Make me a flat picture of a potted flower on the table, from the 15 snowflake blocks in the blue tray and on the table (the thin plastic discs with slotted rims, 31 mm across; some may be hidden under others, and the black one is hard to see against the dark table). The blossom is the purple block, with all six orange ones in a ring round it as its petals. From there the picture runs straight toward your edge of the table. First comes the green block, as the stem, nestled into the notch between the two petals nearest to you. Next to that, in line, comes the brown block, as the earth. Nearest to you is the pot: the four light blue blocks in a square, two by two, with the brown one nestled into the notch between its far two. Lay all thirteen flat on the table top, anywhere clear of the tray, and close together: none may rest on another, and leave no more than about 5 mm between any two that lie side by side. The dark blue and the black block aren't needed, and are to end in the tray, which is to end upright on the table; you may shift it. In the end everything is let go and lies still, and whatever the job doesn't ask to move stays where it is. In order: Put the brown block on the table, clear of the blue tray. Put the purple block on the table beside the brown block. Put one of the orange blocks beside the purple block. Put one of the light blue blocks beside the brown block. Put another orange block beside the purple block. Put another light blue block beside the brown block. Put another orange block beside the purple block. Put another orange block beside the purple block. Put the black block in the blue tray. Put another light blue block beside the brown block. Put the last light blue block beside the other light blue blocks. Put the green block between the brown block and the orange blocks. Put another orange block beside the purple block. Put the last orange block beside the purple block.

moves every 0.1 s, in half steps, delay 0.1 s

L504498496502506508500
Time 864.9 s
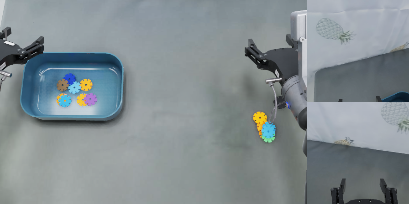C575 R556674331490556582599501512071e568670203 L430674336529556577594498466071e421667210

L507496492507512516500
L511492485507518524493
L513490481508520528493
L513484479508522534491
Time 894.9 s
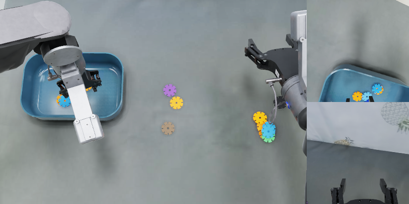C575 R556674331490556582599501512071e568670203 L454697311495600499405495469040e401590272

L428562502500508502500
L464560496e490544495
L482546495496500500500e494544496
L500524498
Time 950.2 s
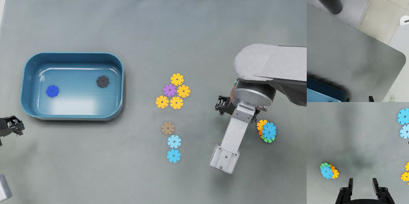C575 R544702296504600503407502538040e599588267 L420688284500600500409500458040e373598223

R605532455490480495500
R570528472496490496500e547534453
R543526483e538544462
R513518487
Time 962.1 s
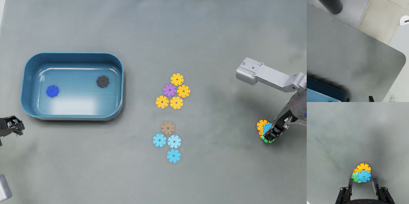C575 R564710292491599490565514575040e614596252 L420688284500600500409500458040e373598223

R498522500500514500500
R500522498
R500516500
R500512500
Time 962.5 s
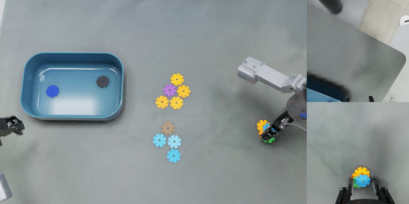C575 R564713292490599490570514570040e614598252 L420688284500600500409500458040e373598223

R500508500500500500495
R500508500500500500495
R500504500500500500486
R500502500500500500489
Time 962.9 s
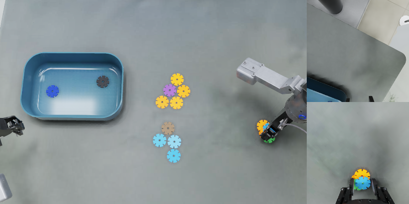C575 R564715292490599490571514570035e613599253 L420688284500600500409500458040e373598223

R500502500500498500493
R500502500500498500495
R500500500500500500495
R502500500500500500495
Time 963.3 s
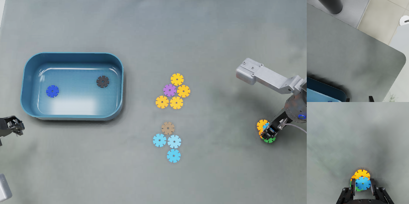C575 R564715292490599490570514570030e614599253 L420688284500600500409500458040e373598223

R502482500500500500505
R500464500
R498450502
R496446504
R498466504
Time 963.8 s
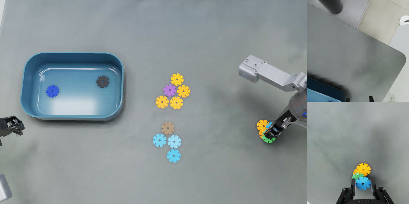C575 R564708291491599490570514570030e615597251 L420688284500600500409500458040e373598223

R498486504
hold
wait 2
R472500496502490500500
R443500489504482500500
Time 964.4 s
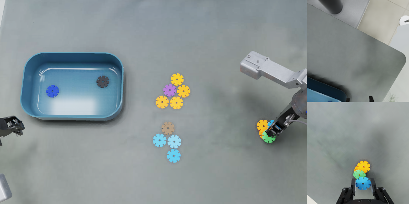C575 R563706292491599491570513571030e615595250 L420688284500600500409500458040e373598223

R400502476504470500500
R378504471506464500500
R364506466506458500500
R364506464506456498500
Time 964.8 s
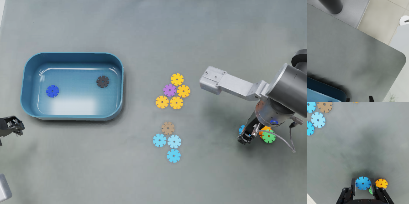C575 R545706288493600493554509584030e607597260 L420688284500600500409500458040e373598223

R362506464506454498500
R364504464506452498500e381498579
R366506466506456498500e368494572
R370506472508458496500
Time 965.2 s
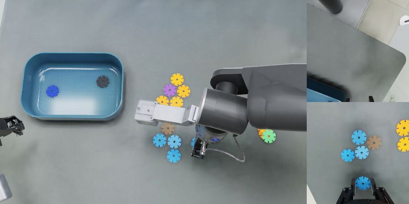C575 R518707281497600496526505596030e588599275 L420688284500600500409500458040e373598223

R398518478506464496500
R425532481504468498500
R463534488502480498500e431496512
R485532491500490498500e452490507
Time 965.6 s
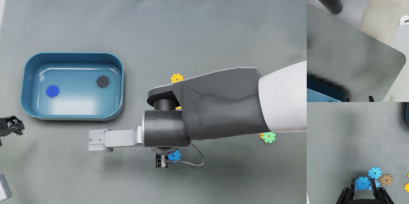C575 R500711278499600500503500600030e568600282 L420688284500600500409500458040e373598223

R500518504
R500510502
R500506500
R500504500
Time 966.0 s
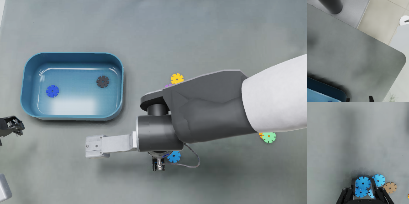C575 R499714277500600500500500600030e562599283 L420688284500600500409500458040e373598223

hold
hold
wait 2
R500502498500500500514
hold
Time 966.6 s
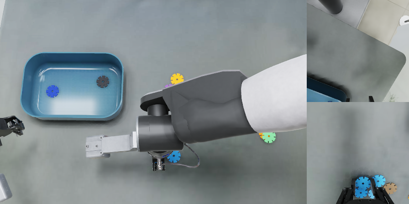C575 R499714277500600500500500600032e562599283 L420688284500600500409500458040e373598223

R500500500500500500496
R500500500500500500491
R500500500500500500493
hold
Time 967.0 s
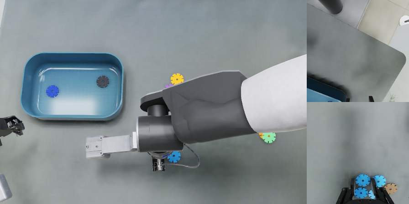C575 R499714277500600500500500600033e563599283 L420688284500600500409500458040e373598223

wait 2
R518476503502496500509
R536450506502490502509
R587458519504486502506
R630480528508482502500
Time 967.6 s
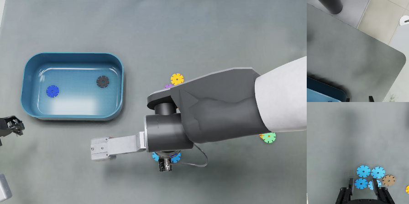C575 R504709278499600501494499600040e568594281 L420688284500600500409500458040e373598223

R658494526508482500500
R658496524506482500500e626466438
R656496527506482498500e628480424
R652498521506486500500
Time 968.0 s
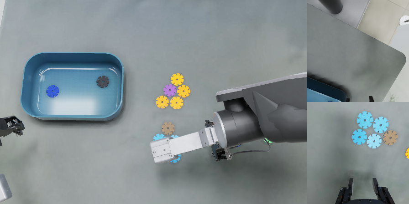C575 R533708283498600506477493597040e590584272 L420688284500600500409500458040e373598223

R640498522506486502500
R629500518504490502500e623540378
R589508513502498502500
R553514507502502502500
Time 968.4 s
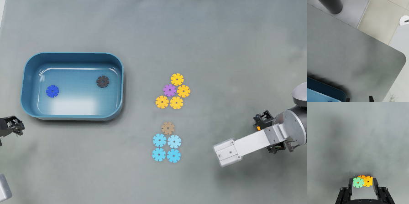C575 R559708288497599510466490593040e612587253 L420688284500600500409500458040e373598223

R522510503e517520477
R510506497e511514487
hold
hold
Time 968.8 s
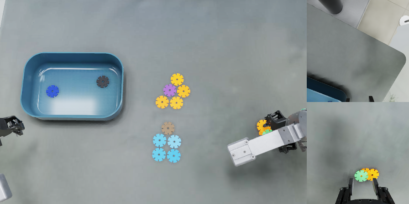C575 R564710288497599510466489593040e616590248 L420688284500600500409500458040e373598223

hold
R500510500500510500500
R500518498500520500500
R500522496500514500500e508538494
R498522498e509540489
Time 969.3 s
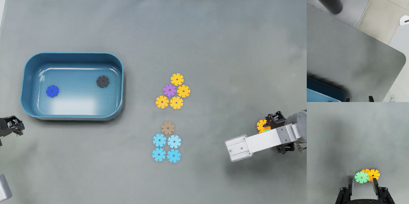C575 R564712288498599511473489596040e616592248 L420688284500600500409500458040e373598223

R500520496
R500514496
R500508500500500500495
R498506500500500500495e509526485
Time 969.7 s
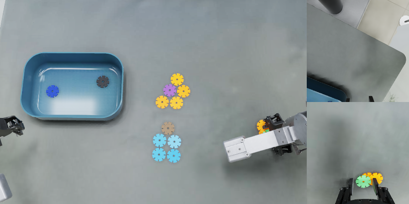C575 R564715288497599511475489596040e617597247 L420688284500600500409500458040e373598223

R500502500500500500486e509524483
R500504496498502502489
R500502498498500500493
R500500498500500500495
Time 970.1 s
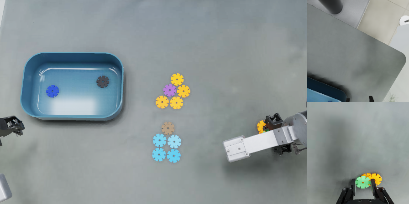C575 R564715288497599511475489596030e618600245 L420688284500600500409500458040e373598223

R500500498500500500495
R500500498500500500495
R500482500500500500505
R500464500
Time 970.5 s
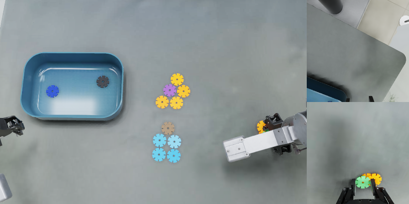C575 R564715287497599510475489596030e618600245 L420688284500600500409500458040e373598223

R500450504
R500448506e516500467
R500466506e511506475
R496488504
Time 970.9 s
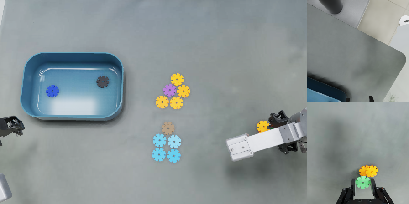C575 R564707287498599510474489596030e620598241 L420688284500600500409500458040e373598223

hold
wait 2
R467500510498504500500
R435500516496508500500
R394502529496508500500
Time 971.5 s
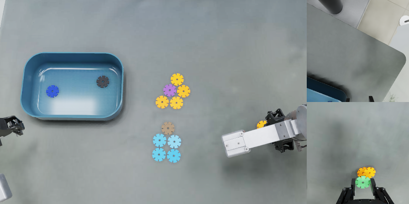C575 R560706288498600509478490597030e618599244 L420688284500600500409500458040e373598223

R370504532496510500500
R352504535494510500500
R350506533492512500500
R350506535494514500500e383560581
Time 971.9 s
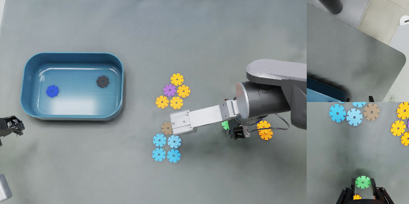C575 R535706295499600505488495599030e603605264 L420688284500600500409500458040e373598223

R352506533494514500500e376556568
R375520522494512500500
R403532520496510500500
R450536509496508500500
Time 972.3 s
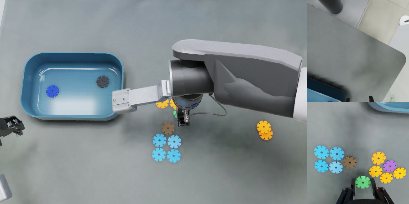C575 R510709301500600502497498600030e582615276 L420688284500600500409500458040e373598223

R478532501
R496522500
R498510500e490492505
R500504502e492484506
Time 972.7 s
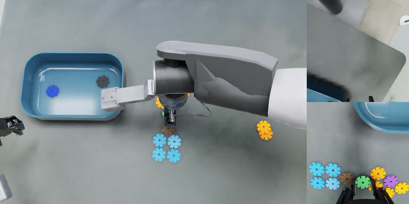C575 R505714301499600500500500600030e576619277 L420688284500600500409500458040e373598223

R502500506
hold
hold
hold
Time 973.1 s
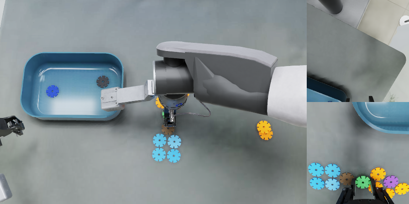C575 R505714302500600500500500600030e575617278 L420688284500600500409500458040e373598223

hold
R500500500500500498514
hold
R500500500500502500496
R502502500500502500491
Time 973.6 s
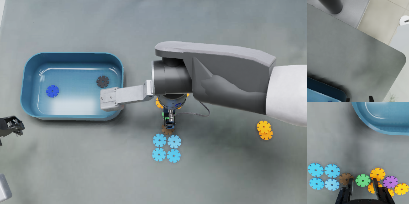C575 R505714302500600500500500600040e574617278 L420688284500600500409500458040e373598223

R502500500500500500493
R500500498
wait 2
R514476499498502500509
R526454496498504500509
